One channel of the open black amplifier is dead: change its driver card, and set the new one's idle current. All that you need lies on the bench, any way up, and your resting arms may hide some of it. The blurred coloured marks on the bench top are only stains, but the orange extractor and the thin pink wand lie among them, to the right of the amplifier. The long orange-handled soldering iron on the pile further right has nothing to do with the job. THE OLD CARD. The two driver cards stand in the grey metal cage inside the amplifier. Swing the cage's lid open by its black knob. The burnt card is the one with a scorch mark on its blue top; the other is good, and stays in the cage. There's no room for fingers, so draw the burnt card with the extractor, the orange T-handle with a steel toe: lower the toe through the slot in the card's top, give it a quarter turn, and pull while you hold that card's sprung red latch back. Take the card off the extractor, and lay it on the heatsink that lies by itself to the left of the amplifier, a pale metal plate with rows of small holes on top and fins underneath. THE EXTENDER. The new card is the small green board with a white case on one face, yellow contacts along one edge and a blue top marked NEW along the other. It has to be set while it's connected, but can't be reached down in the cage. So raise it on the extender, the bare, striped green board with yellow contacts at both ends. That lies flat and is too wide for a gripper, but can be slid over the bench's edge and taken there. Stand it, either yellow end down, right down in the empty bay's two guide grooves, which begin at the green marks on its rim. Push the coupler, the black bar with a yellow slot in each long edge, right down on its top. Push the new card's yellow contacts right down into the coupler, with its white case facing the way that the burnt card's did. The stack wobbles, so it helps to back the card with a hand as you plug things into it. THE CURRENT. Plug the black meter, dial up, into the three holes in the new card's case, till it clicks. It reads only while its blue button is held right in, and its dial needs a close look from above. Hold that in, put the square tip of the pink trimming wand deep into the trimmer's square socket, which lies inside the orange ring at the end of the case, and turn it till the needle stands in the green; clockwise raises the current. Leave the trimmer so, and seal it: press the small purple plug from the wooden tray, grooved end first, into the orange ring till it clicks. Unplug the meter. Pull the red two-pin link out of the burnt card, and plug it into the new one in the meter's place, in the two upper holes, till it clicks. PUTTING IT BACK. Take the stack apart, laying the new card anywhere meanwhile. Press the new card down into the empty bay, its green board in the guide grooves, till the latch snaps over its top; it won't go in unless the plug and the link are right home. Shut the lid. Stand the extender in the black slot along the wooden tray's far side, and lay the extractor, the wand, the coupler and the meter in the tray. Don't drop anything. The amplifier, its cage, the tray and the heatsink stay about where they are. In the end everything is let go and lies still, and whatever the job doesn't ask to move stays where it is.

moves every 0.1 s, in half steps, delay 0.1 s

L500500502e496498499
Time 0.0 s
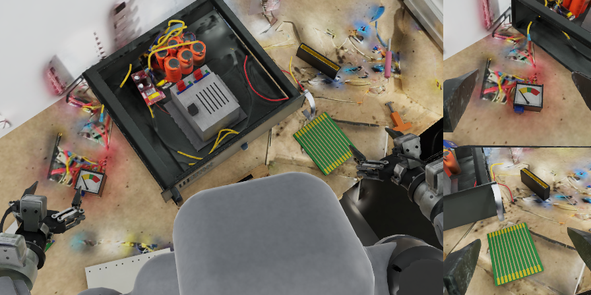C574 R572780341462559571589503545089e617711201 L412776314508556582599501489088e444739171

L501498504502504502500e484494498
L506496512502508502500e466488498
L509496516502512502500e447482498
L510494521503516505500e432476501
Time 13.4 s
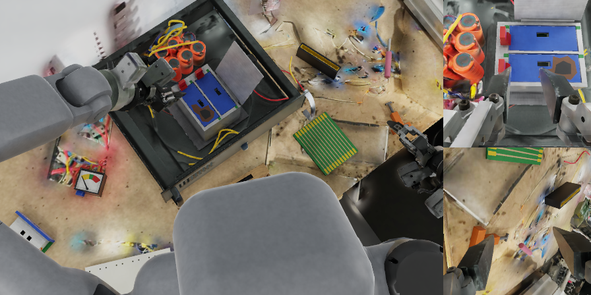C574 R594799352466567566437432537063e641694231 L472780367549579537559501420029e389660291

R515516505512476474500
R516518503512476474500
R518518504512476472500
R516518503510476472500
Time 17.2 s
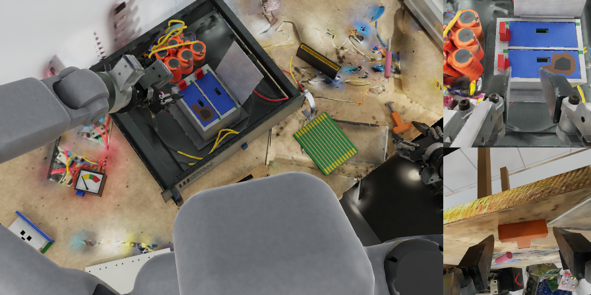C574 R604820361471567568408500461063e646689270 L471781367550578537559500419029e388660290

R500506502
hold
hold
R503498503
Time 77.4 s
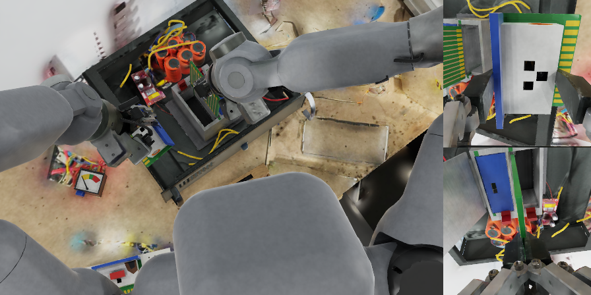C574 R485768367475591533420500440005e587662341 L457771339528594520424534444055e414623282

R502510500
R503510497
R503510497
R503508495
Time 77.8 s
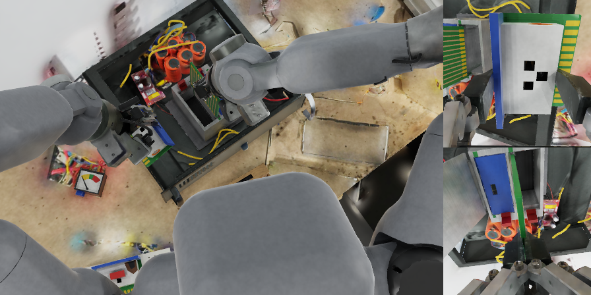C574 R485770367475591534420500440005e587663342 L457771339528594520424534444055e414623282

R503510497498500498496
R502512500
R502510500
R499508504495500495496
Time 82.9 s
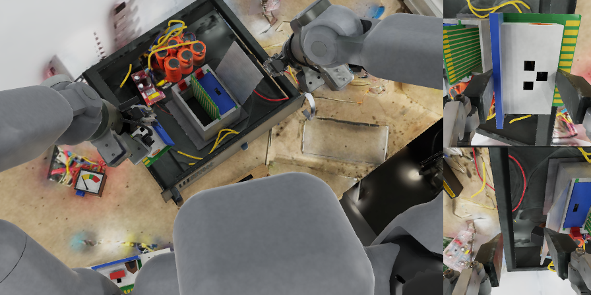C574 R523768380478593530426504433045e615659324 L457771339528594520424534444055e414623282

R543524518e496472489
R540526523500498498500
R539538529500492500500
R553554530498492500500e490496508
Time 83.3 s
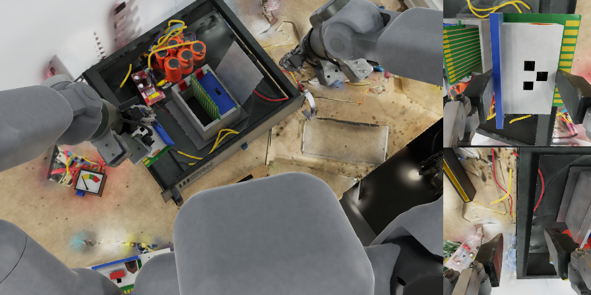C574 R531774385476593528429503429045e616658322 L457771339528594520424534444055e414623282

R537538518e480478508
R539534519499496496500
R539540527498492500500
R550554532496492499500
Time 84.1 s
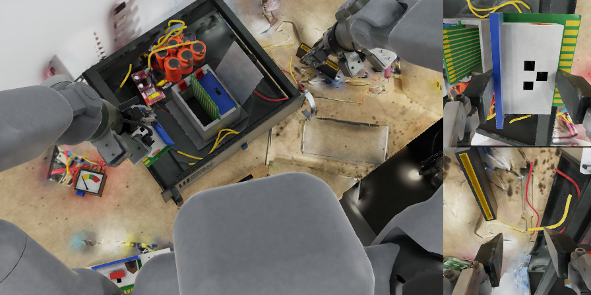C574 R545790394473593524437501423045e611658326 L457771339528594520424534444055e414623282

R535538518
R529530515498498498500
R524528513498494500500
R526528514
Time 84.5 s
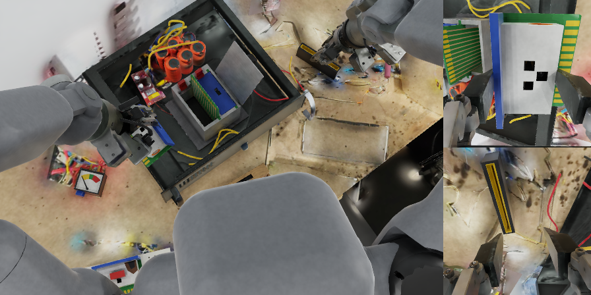C574 R551796399473594522440501420045e609661329 L457771339528594520424534444055e414623282

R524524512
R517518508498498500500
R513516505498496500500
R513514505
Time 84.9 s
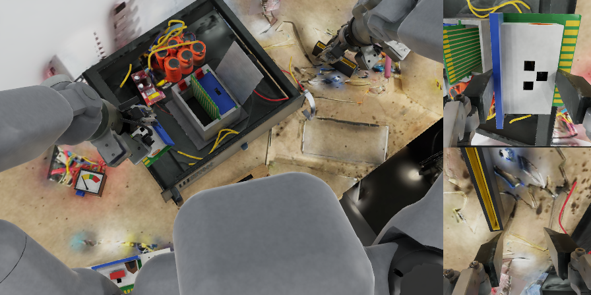C574 R554800401472594520441500419045e608664331 L457771339528594520424534444055e414623282

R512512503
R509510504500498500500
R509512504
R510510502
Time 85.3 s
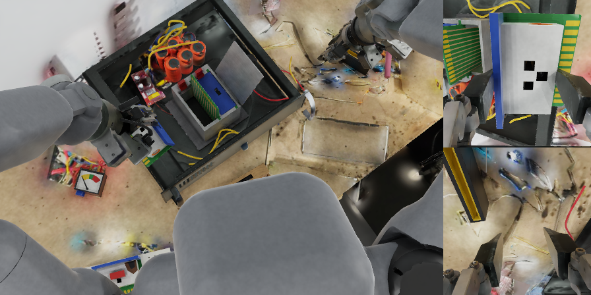C574 R556802402472594520442500418045e607665332 L457771339528594520424534444055e414623282

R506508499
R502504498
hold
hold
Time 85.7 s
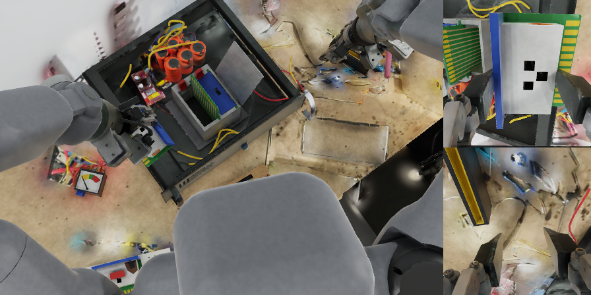C574 R557803403472594520442500418045e607666332 L457771339528594520424534444055e414623282

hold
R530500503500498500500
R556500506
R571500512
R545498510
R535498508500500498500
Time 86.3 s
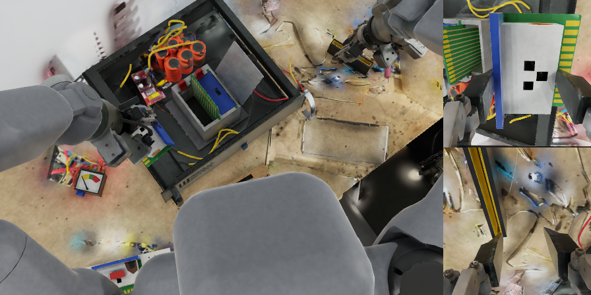C574 R566804403472594519443500418045e610666331 L457771339528594520424534444055e414623282

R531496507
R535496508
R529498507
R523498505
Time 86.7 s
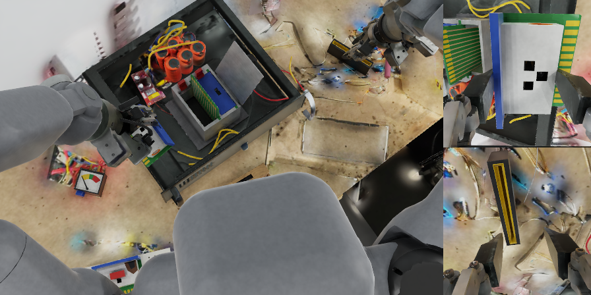C574 R571803404472594519444500417045e611666330 L457771339528594520424534444055e414623282

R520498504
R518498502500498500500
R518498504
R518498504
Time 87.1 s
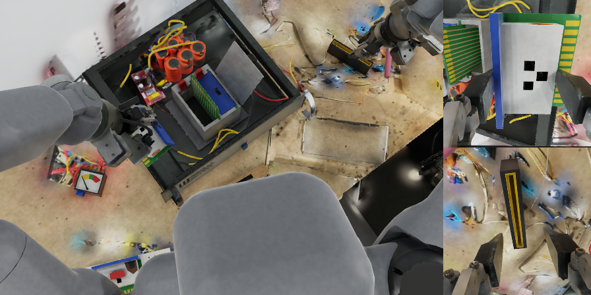C574 R575803405472594519445500417045e612667329 L457771339528594520424534444055e414623282

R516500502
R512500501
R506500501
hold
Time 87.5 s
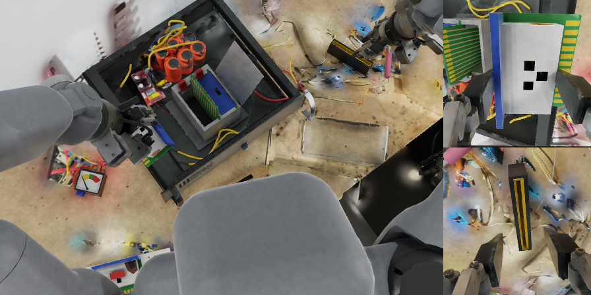C574 R577803405472594519445500417045e612667329 L457771339528594520424534444055e414623282

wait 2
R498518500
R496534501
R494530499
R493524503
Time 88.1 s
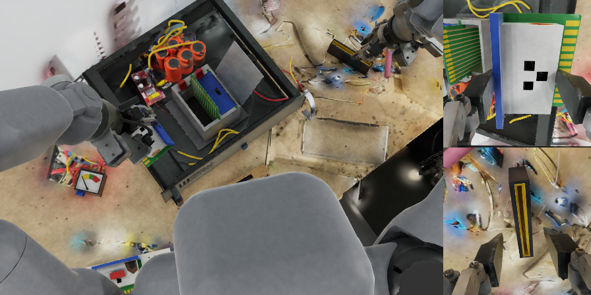C574 R577807405472594519445500417045e611669330 L457771339528594520424534444055e414623282

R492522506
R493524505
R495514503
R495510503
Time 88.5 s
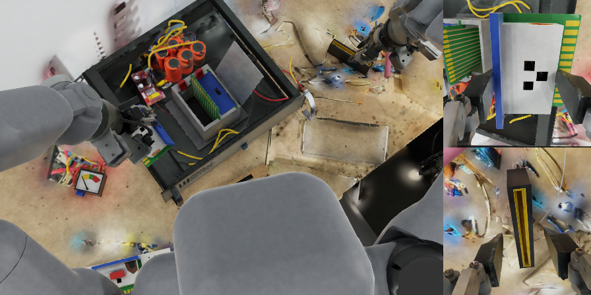C574 R576811405472594519445500417045e609672332 L457771339528594520424534444055e414623282

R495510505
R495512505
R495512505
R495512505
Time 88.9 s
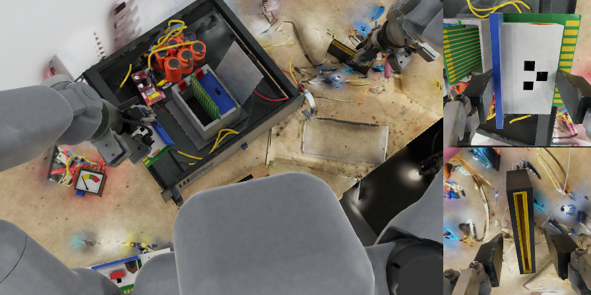C574 R575814406472594519445500417045e609674333 L457771339528594520424534444055e414623282

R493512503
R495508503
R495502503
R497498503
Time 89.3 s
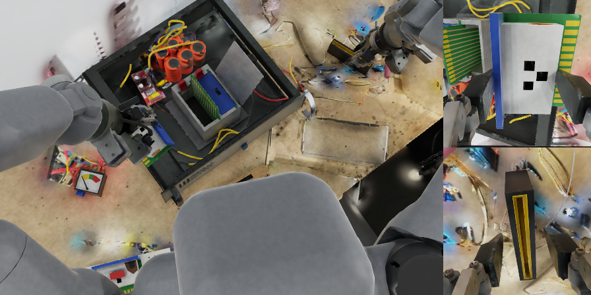C574 R575816406472594519445500417045e608675334 L457771339528594520424534444055e414623282

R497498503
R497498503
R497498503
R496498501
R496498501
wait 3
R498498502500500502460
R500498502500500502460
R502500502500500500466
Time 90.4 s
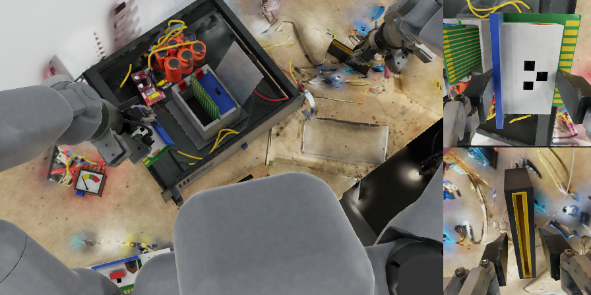C574 R575816406472594519445500417028e608675334 L457771339528594520424534444055e414623282

R502502498500500500482
R500502498500500500481
R500502498500500500481
R502502498
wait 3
R500472500
R500442500
R472418498
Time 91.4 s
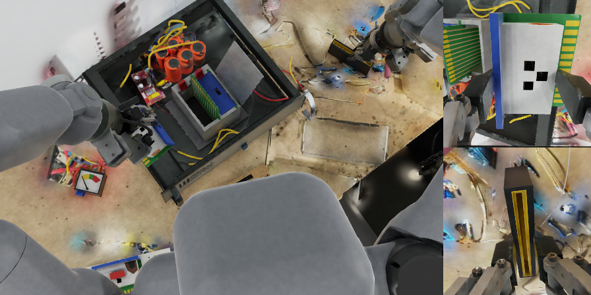C574 R575813406472594518445500417020e608673333 L457771339528594520424534444055e414623282

R447416490502504500490
R418420480502504500490
R407424475502506500490
R399424473502504502490
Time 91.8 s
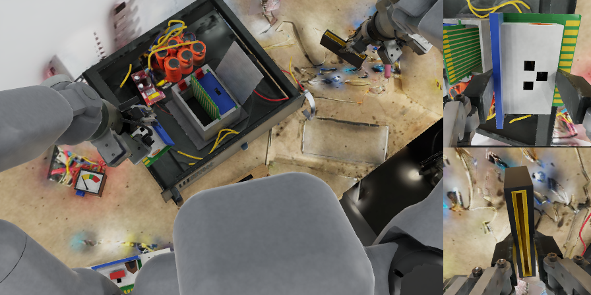C574 R565798403474594520441501419020e610663329 L457771339528594520424534444055e414623282

R399422473502504502490
R403424476502504500490
R401424474502504500490e466444495
R401424474504504501490e456438496
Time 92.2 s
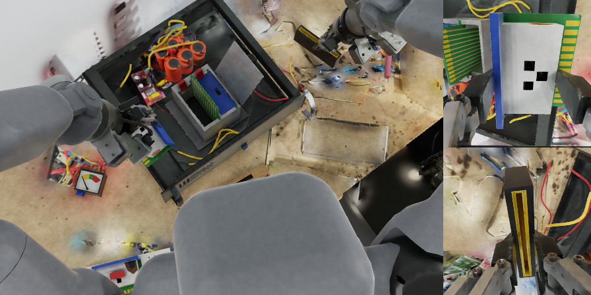C574 R546784398474594522437500422020e608654326 L457771339528594520424534444055e414623282

R408426473504502499490
R408428471502502498490
R403426474502504498490
R401428474502504500490e428432494
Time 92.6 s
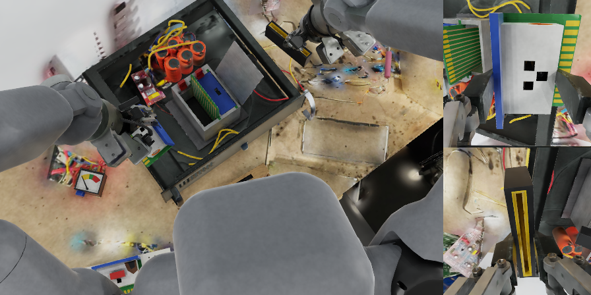C574 R528771392475594524433501426020e600644326 L457771339528594520424534444055e414623282

R402432472502504500490e416428489
R422454472505504497490
R431476468502506498490
R433490462500506498490
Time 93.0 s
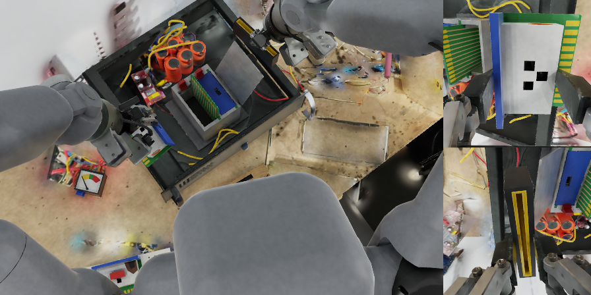C574 R510760387476594526429502429020e587634325 L457771339528594520424534444055e414623282

R456492478e448474496
R459506474500504500490e449480499
R458520468498510500490
R446528455498508500490
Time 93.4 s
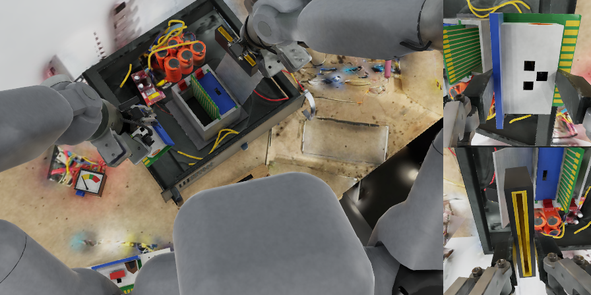C574 R500760381478594527425502433020e577630325 L457771339528594520424534444055e414623282

R464518467
R468522470498504500490
R465524472498508500490e480524524
R461528465498506500490e484530527
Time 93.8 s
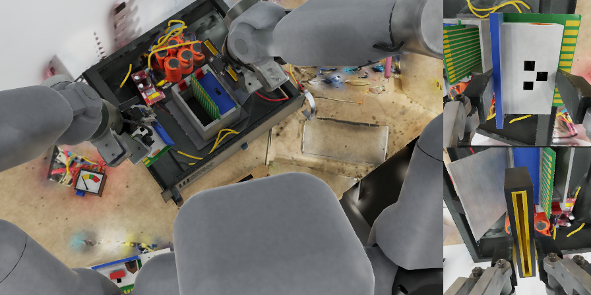C574 R493765375479594528422501438020e570631328 L457771339528594520424534444055e414623282

R466522470
R476516478498502500490
R485516486
R487518493e508530520
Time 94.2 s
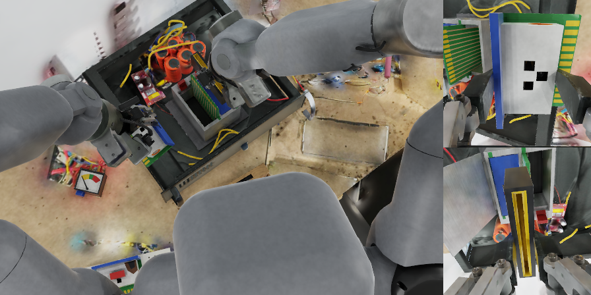C574 R487769370480594527420501440020e567635332 L457771339528594520424534444055e414623282

R491516494e515534524
R490514492
R491510496
R494510499
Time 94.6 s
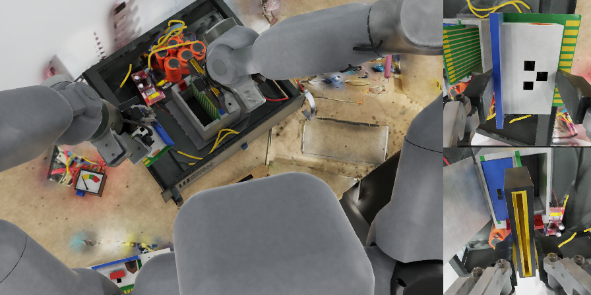C574 R486772369480594527420500440020e567640335 L457771339528594520424534444055e414623282

R494510499e509522514
R495510497e513526515
R493506494
R496502499
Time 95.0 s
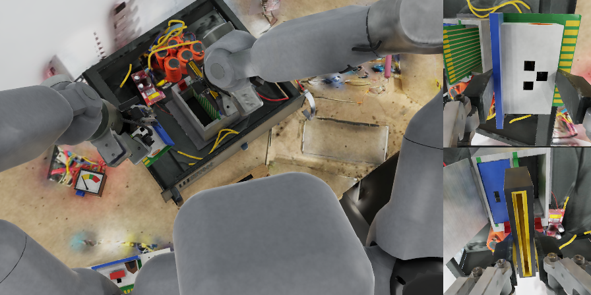C574 R485774368481594527420501440020e568643337 L457771339528594520424534444055e414623282

hold
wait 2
R500504502
R500510502
R500514502500498498490
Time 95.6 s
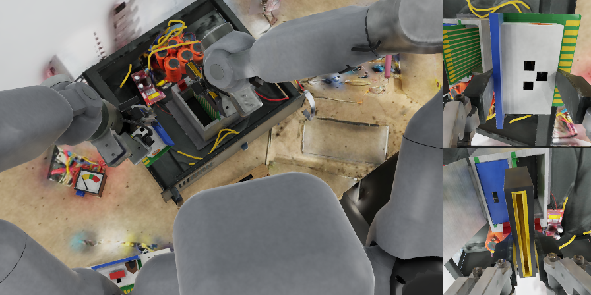C574 R485775368480594527420501440020e568644337 L457771339528594520424534444055e414623282

R500510500
R500510498e512522511
R500512498e515526514
R498514498
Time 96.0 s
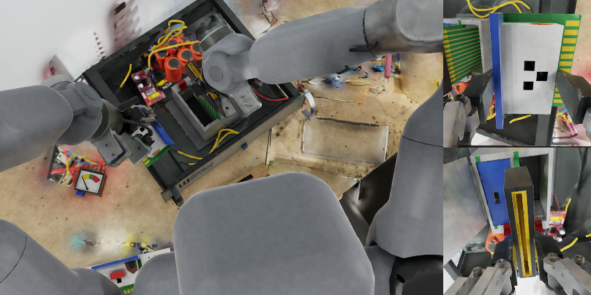C574 R485777369481594528421502439020e568646339 L457771339528594520424534444055e414623282

R498512498
R500512500
R500512498
R500512498e508520508
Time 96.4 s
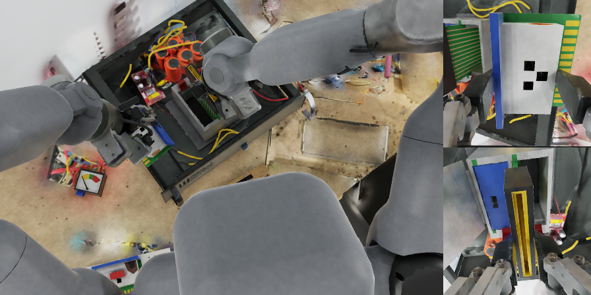C574 R485779368481594527421501439020e569649340 L457771339528594520424534444055e414623282

R500514500e508522510
R500514498
R500512498
R500514498
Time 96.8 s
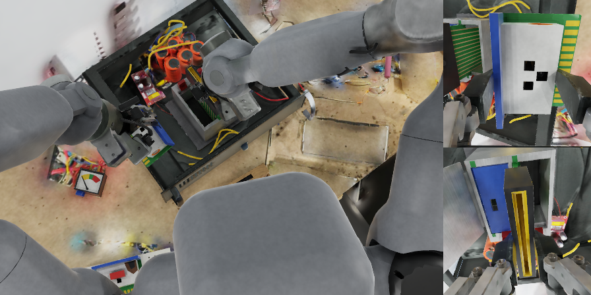C574 R484781369481594527421501439020e569652341 L457771339528594520424534444055e414623282

R500512498
R502508498
R502506498e507512504
R502506498e505512503
